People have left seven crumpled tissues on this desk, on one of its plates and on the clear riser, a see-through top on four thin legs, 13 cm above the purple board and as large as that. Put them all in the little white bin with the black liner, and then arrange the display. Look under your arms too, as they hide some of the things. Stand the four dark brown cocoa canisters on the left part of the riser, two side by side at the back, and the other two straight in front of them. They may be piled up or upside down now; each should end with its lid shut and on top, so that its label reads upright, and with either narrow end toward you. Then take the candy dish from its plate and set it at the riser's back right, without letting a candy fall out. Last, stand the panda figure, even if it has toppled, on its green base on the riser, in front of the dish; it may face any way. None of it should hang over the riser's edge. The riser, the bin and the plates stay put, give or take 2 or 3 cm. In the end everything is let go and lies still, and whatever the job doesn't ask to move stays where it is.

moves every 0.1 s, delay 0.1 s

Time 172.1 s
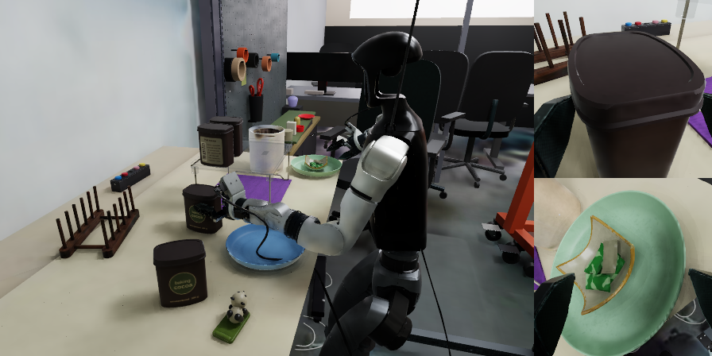C522 R564617582427555539567552552085e608582522 L457610472421513560561501579085e535606417

L496507495500498497460
L498507495500498497460
L499507495500499497460
L498507494500498497460
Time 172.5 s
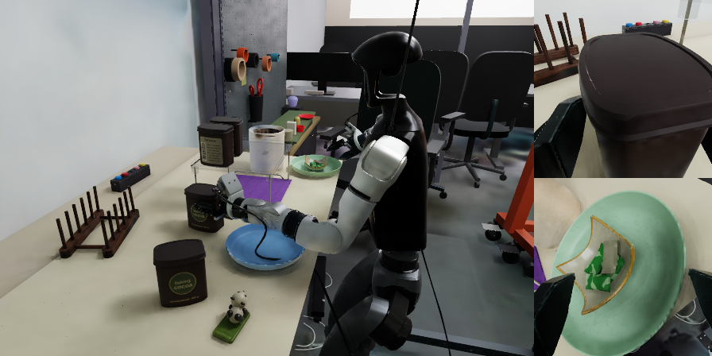C522 R564617582427555539567552552085e608582522 L456610472421513560561501579069e534606417

L498507494500498497460
L498507494500498497460
L498507494500498497490
L499507494500498497490
L499506494500498497490
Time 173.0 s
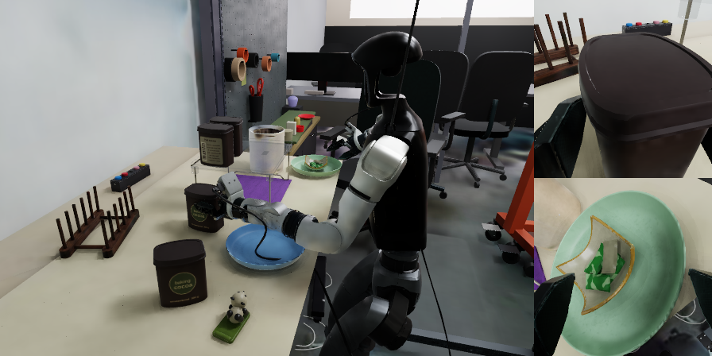C522 R564617582427555539567552552085e608582522 L456610472421513560561501579069e534606417

L499506495
L499506496
L499506496
L499506495
L499506496
L499506496
L499506496
L499506496
L499506496
L499506496
L500506496
L500505497
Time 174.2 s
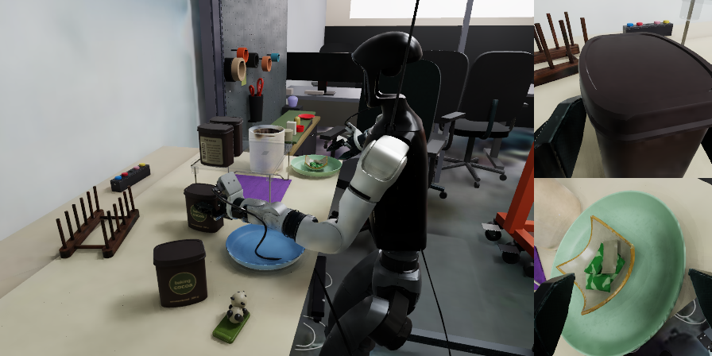C522 R564617582427555539567552552085e608582522 L456610472421513560560500580069e534606418

L500505497
L500505497
L500505497
L500505497
L500498497
L500490498
L502479497
L503468498501501501490
L510453493504504504490
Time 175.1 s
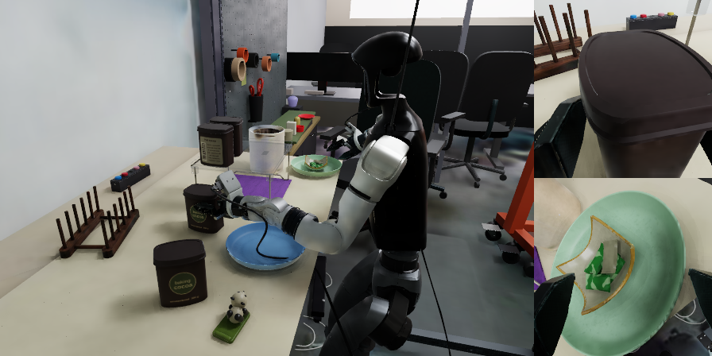C522 R564617582427555539567552552085e608582522 L456609469421521558559500581068e534605415

L516438490508506507490
L524429485511508509490
L528427483512510509490
L531427483511510509490
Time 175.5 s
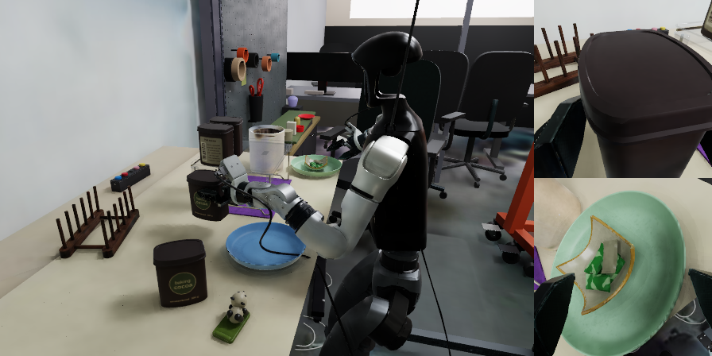C522 R564617582427555539567552552085e608582522 L463593463424515564564496577068e534604410

L533428486511510508490
L536433498508510507490
L536436508506509507490
L535440523503509507490
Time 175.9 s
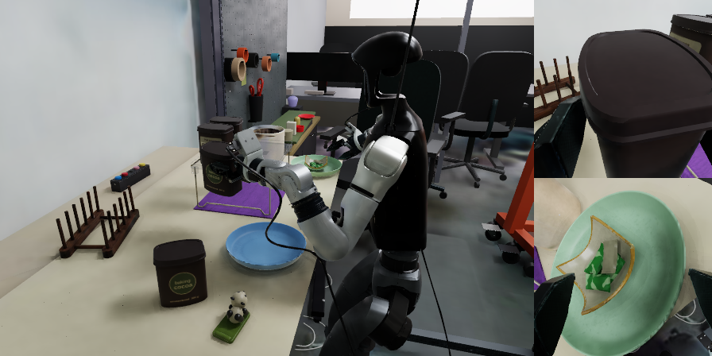C522 R564617582427555539567552552085e608582522 L472575460430508571571493571068e531601409

L535448533501508505490
L529463536499506503490
L523475534497504502490e481475536
L517482532497502501490e486476518
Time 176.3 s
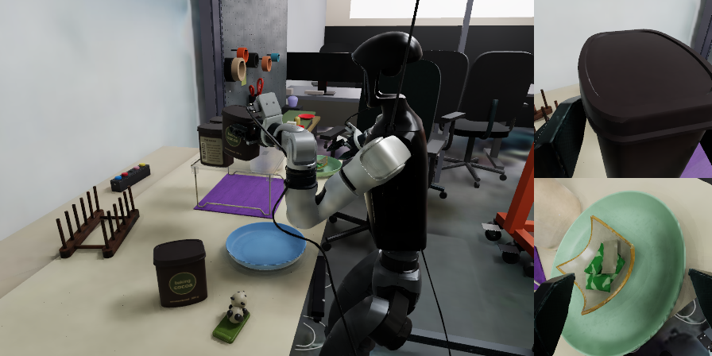C522 R564617582427555539567552552085e608582522 L483557472436503576576498564068e520593425

L514485526499504500490
L516485530501505499490
L514484532500502498490
L517481539500502499490e490474515
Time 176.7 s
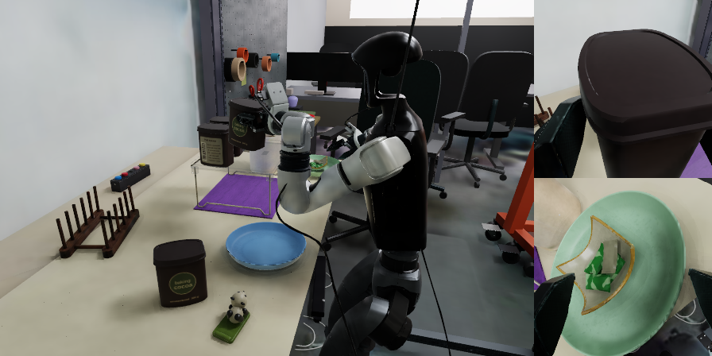C522 R564617582427555539567552552085e608582522 L487553480436506577577503564068e516587430

L513487529e491480504
L510493529500499498490
L512493535500498497490
L512491539500496498490
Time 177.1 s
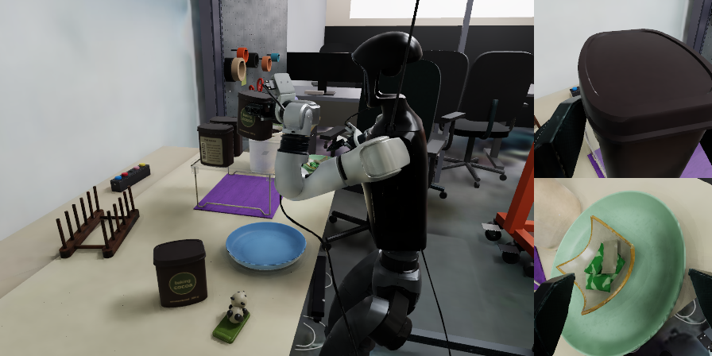C522 R564617582427555539567552552085e608582522 L493550494438509578578504562068e515581436

L508500537500493498490
L504508536500490498490
L503507528501491499490
L500510524502489500490
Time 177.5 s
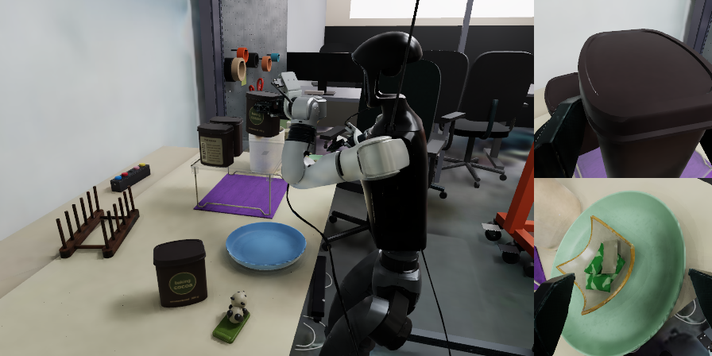C522 R564617582427555539567552552085e608582522 L496555506433515572574505567068e520580446

L499515524503487500490
L500518524504488500490
L499517520504489500490
L498514516504490501490
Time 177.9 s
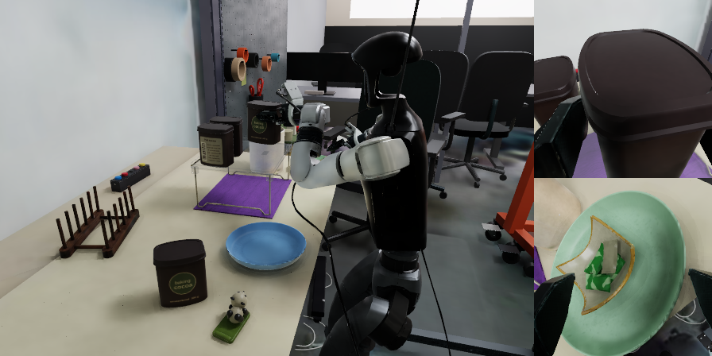C522 R564617582427555539567552552085e608582522 L496562513425516564565504576068e524582450

L499511515504492501490
L500504511504494501490
L500502507504496501490
L501502505505497501490
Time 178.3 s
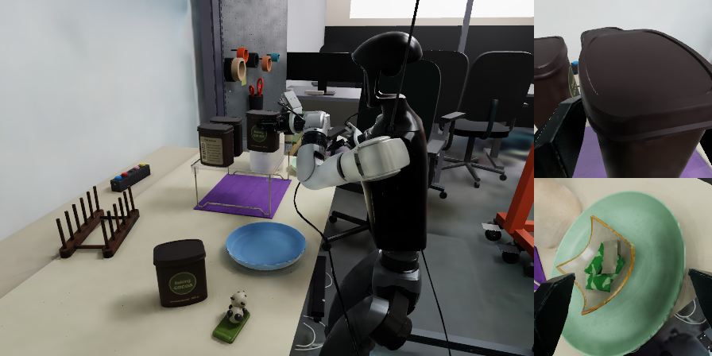C522 R564617582427555539567552552085e608582522 L496570517419518556557504582068e527584452

L501501505505498502490
L503499505505499502490
L503496505504500502490e507504503
L503496504504500502490e507505503
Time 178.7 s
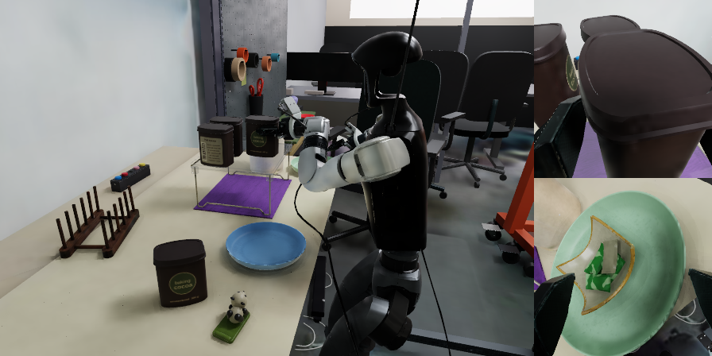C522 R564617582427555539567552552085e608582522 L495574517418518554555504583068e529585452

L502495503504500502490
L499496501505499503490
L501494502505500502490
L503492503505501502490
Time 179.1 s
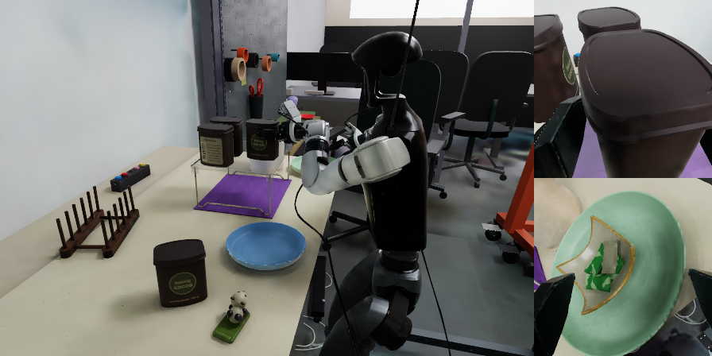C522 R564617582427555539567552552085e608582522 L495576517417518553555504584068e530587452

L503491503504501502490
L502491503504501502490
L502491503504501502490
L502491502504501502490
L502491502503501502490
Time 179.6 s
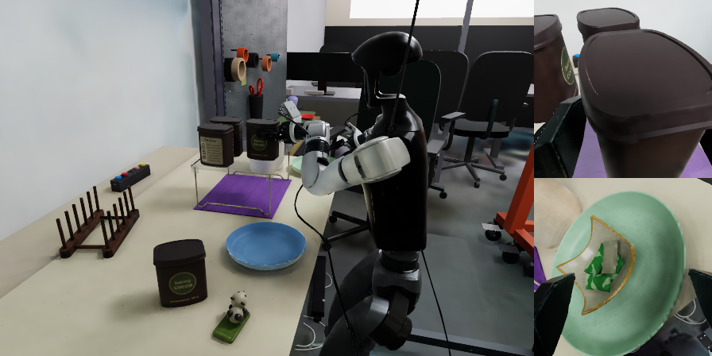C522 R564617582427555539567552552085e608582522 L495576518417518554555503584068e530587452

L502491502503501502490
L502491502503501502490
L503491502504501502490
L503491502504501502490
L502491502503500502490
L502492502503500502490
L501492502503500501490
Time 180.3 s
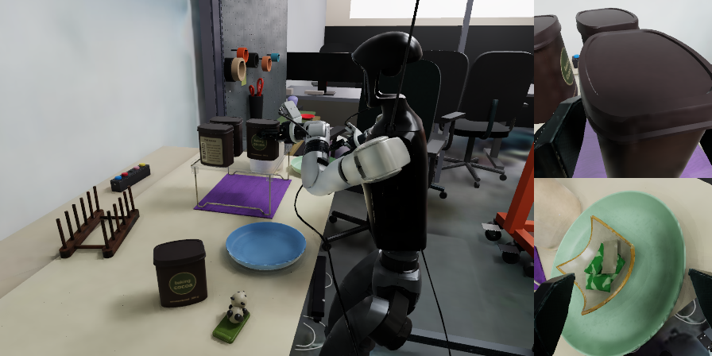C522 R564617582427555539567552552085e608582522 L495576518418517554555504583068e530587452

L502492502504500501490
L502492502503500501490
L502491502503501501490
L502492502503501501490
L502492502503501501490
L502492502504500502490
L502492502504500501490
L502491502504500502490
L502492502503500501490
L502492502503501501490
L502492502503501501490
L502492502503501501490
L502492502503500501490
L501494502503500501490
L501497502503501501490
L501499503503501501490
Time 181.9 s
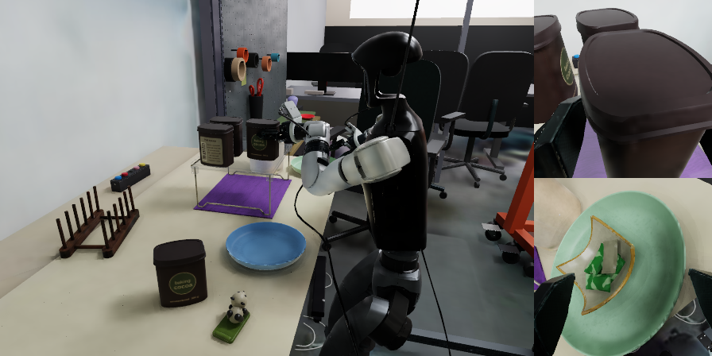C522 R564617582427555539567552552085e608582522 L495576518418517554555503583068e530588452

L501501503503500502490
L501501503
L500500502
L501500502501501500520
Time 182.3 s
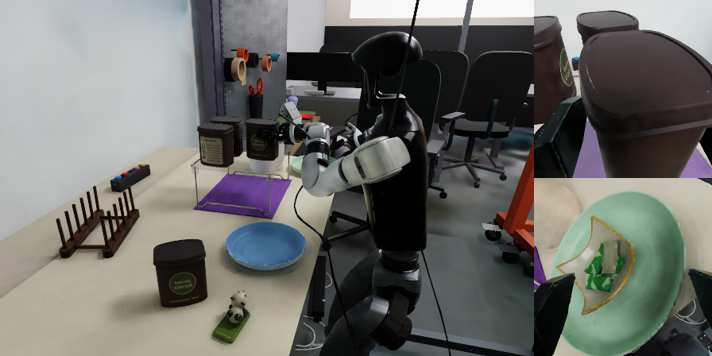C522 R564617582427555539567552552085e608582522 L495576518417515554555502584068e531588452

L501500501500501500520
L501500501500501500515
L501499501
L501498502
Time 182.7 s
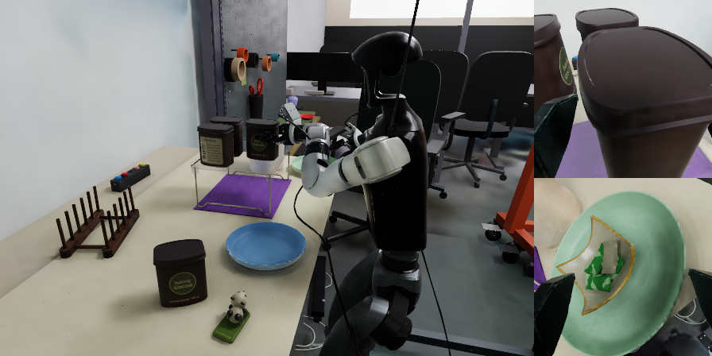C522 R564617582427555539567552552085e608582522 L495577518417515554555503583085e530588452

L502498502
L502498501
L501490501
L502482502
L501470502
L502465501
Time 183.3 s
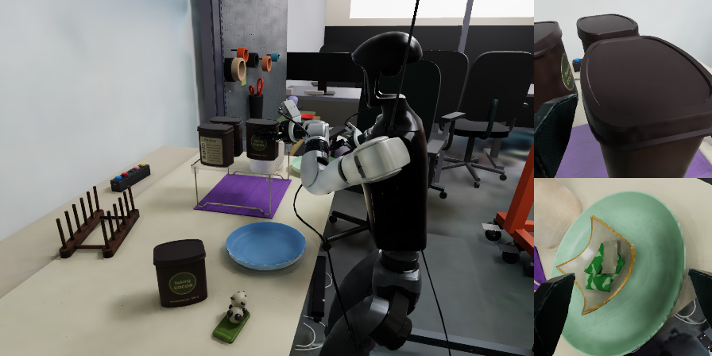C522 R564617582427555539567552552085e608582522 L495572518417515554555504583085e530586453

L498467495503500500500
L493471489503500501500
L487478480504500504500
L481482472505500505500
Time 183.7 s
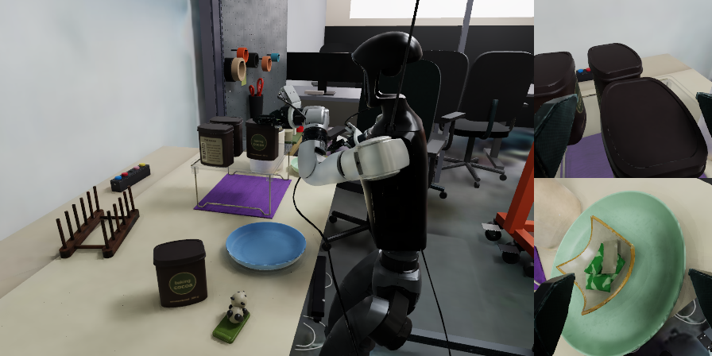C522 R564617582427555539567552552085e608582522 L492562514417512554555504584085e527582452

L484486474506501505500
L485490474506502506500
L483493472506502506500
L481494469506501507500e491514471
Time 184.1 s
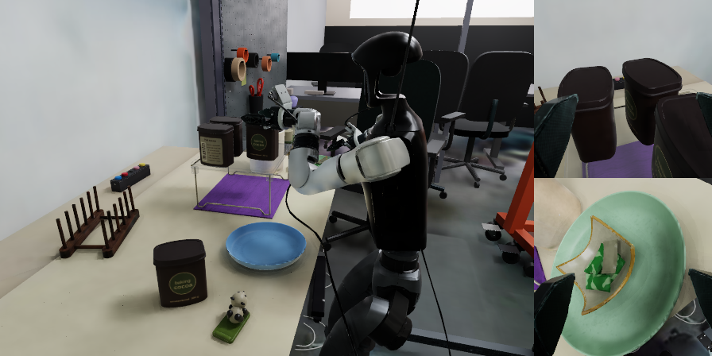C522 R564617582427555539567552552085e608582522 L484561503415505553553504585085e522585445

L490492481505502505500e496510482
L487491478506500506500
L482494472506500507500
L477496466507499507500
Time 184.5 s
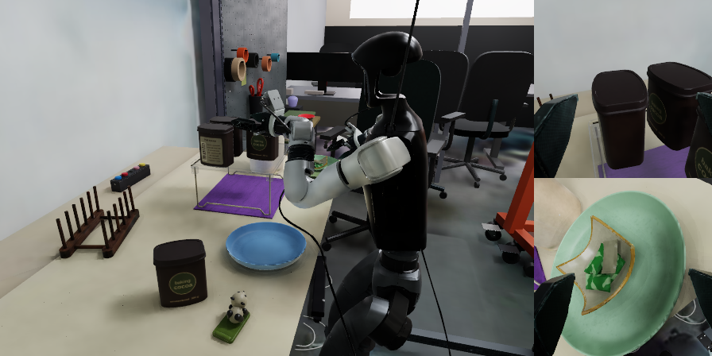C522 R564617582427555539567552552085e608582522 L479561496416499554554505584085e520589436

L486492478506500506500
L488492477506500506500
L485495471506500506500
L480496464507499507500
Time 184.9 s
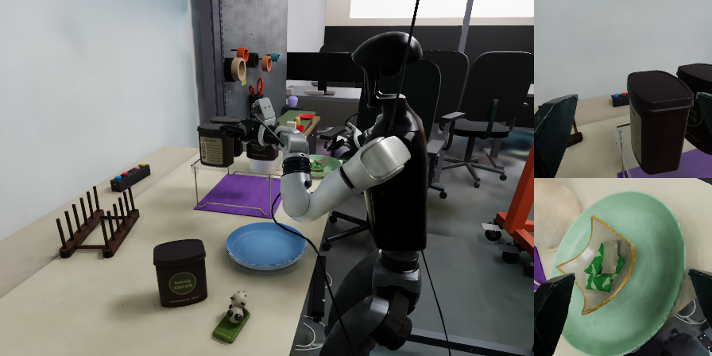C522 R564617582427555539567552552085e608582522 L473563486416493554553505584085e519592425

L488492476507500506500
L489493475506499506500
L489496469506499506500
L485499461506497507500
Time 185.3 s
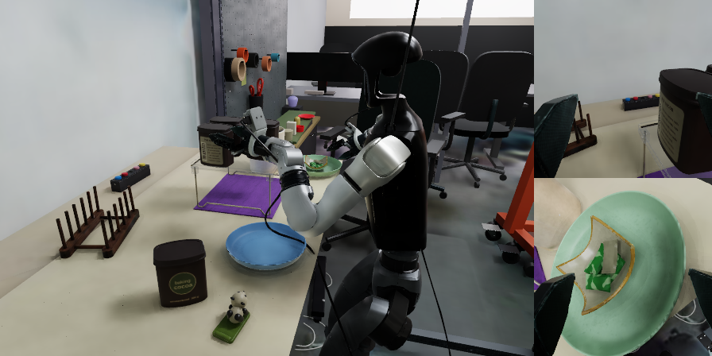C522 R564617582427555539567552552085e608582522 L467566474415488552552504586085e522595414

L491494473506499506500
L494495473505498505500
L494503467503496503500
L494507460503495503500
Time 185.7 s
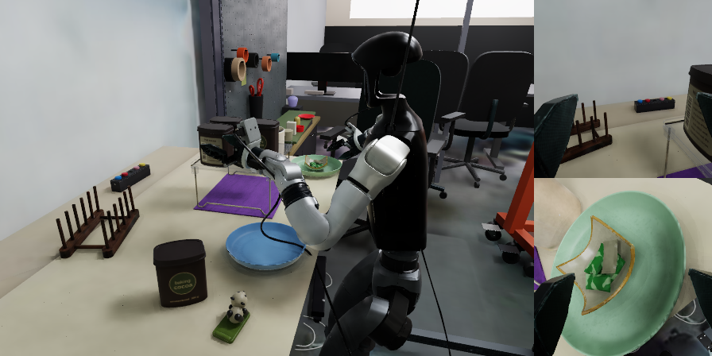C522 R564617582427555539567552552085e608582522 L464568465415484550550502587085e526597406

L498498472503497505500
L500498472503496504500
L502503468502495502500
L502508462501494500500
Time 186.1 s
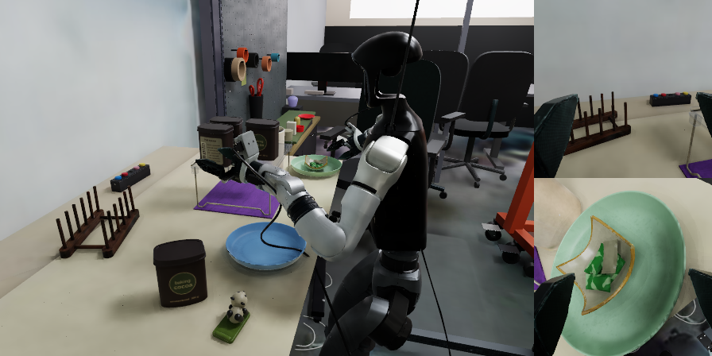C522 R564617582427555539567552552085e608582522 L463573454412485545545501589085e532598399

L502501473502496501500
L503501473502495500500e517503491
L504506469502494499500
L504511463501492497500
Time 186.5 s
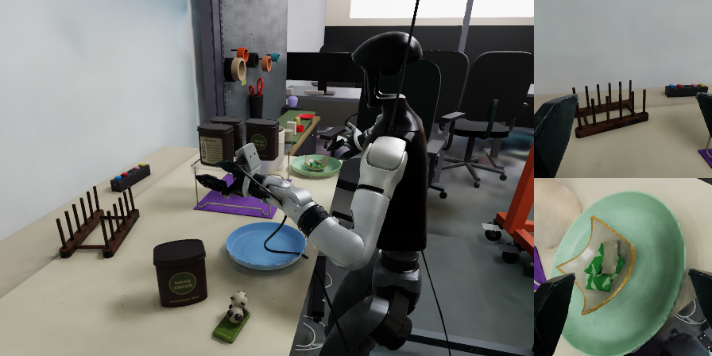C522 R564617582427555539567552552085e608582522 L464580442408489538538500592085e540599393

L503504473501495500500
L504503474501495500500
L505508469500493498500
L506512464499491496500
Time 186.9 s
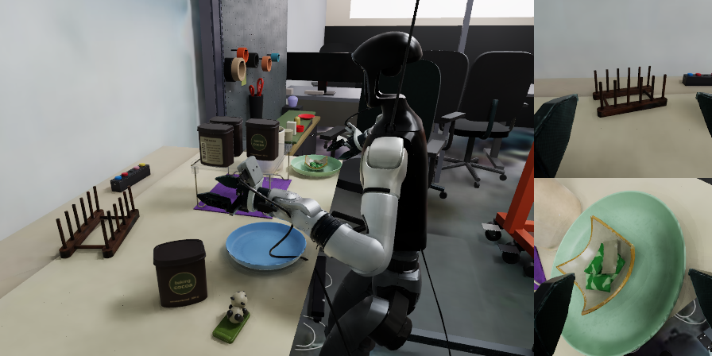C522 R564617582427555539567552552085e608582522 L466586431405495530531499595085e547599390

L504504474500494499500
L504505474500494499500
L505509469500493497500
L506514463499491495500
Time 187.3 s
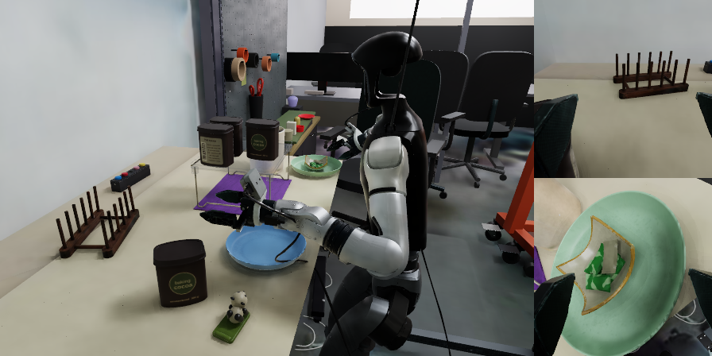C522 R564617582427555539567552552085e608582522 L467591422403501523523499597085e553598387

L504506473500494498500
L503506474500494499500
L504509472500494498500
L504511471499493497500
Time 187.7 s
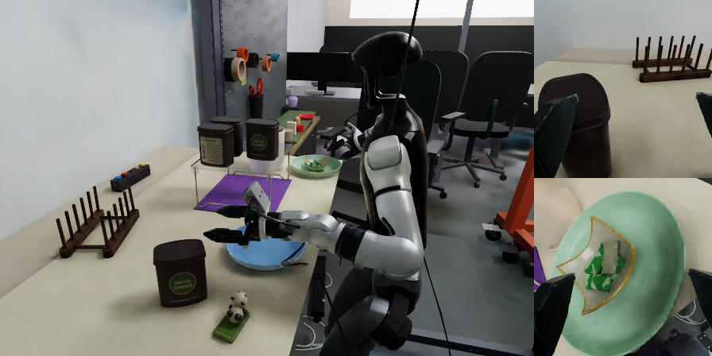C522 R564617582427555539567552552085e608582522 L470597411401508515515500599085e559596385

L503506478500495498500
L502504482500495499500
L502504483500496499500
L502504483500496499500
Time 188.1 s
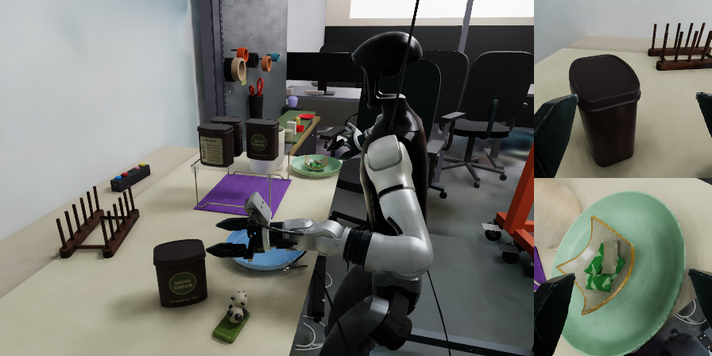C522 R564617582427555539567552552085e608582522 L471600406401512510510500600085e562595384

L502503485500496499500
L502501487500497500500
L501500489
L501501489500498501500
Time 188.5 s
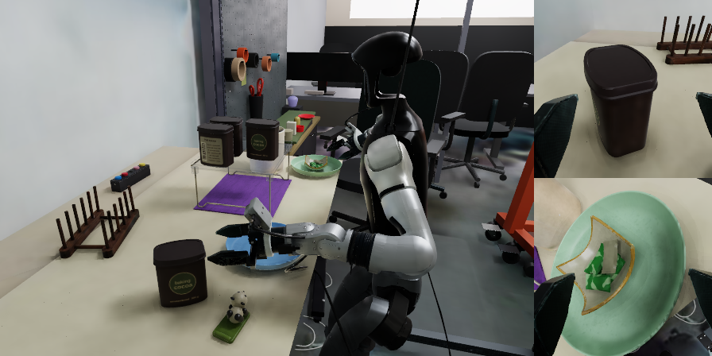C522 R564617582427555539567552552085e608582522 L471602402401514507507500600085e563595384

L502501489500497500500
L502501488499497500500
L501500490
L501499492
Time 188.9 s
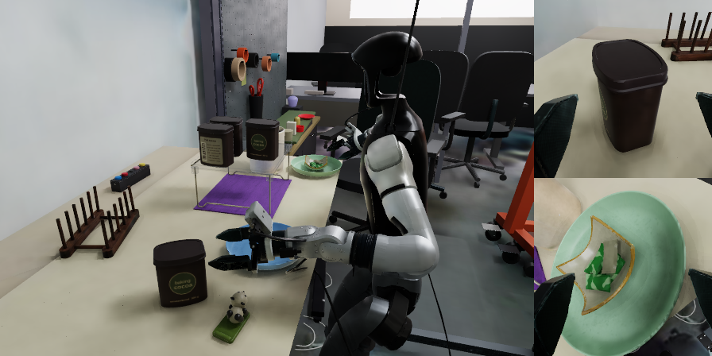C522 R564617582427555539567552552085e608582522 L472603400401516505505500600085e564594384

L501498494
L501497495
L500497495
L500497495
L500497495
L500496496
L500496496
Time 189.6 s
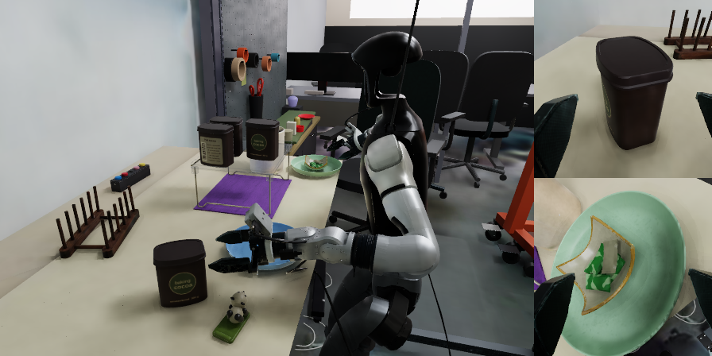C522 R564617582427555539567552552085e608582522 L472604400401516505505501600085e564594383

L501497496
L501498497
L501498497
L500497498
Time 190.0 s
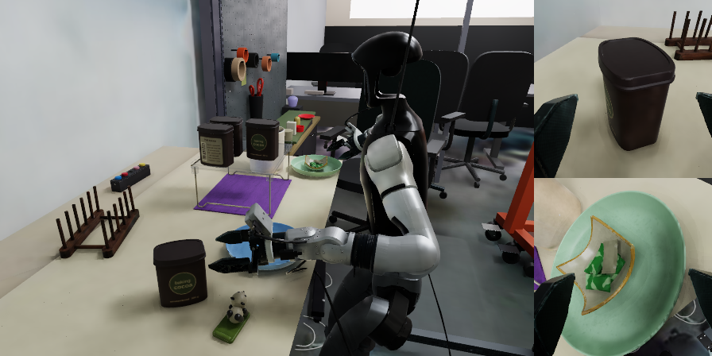C522 R564617582427555539567552552085e608582522 L472603399401515505505500600085e564594383

L500498498
L500498498
L500498498
L500498498
L500498498
L500498498
L501498498
L501499498
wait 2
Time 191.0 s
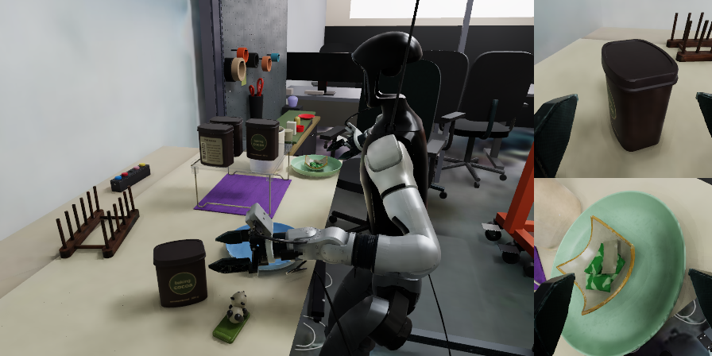C522 R564617582427555539567552552085e608582522 L472603398401515504504501600085e564594383

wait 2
L494503501
L489506502
L480513502
L478517503
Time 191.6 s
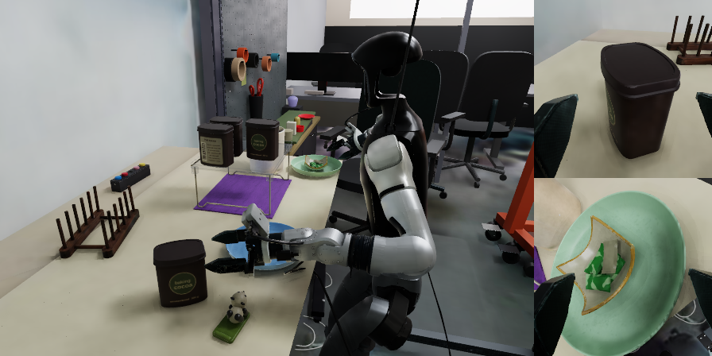C522 R564617582427555539567552552085e608582522 L469603399401514504504500600085e562595384

L483516502
L486515502
L487512503
L487511503
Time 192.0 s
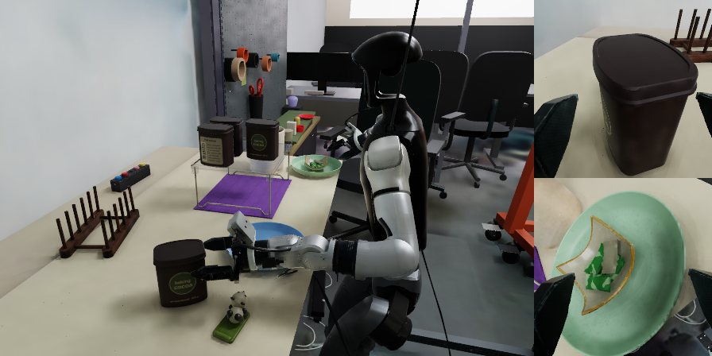C522 R564617582427555539567552552085e608582522 L463608399401514504504500600085e556598387

L491509502
L493507502
L493505503
L492505504
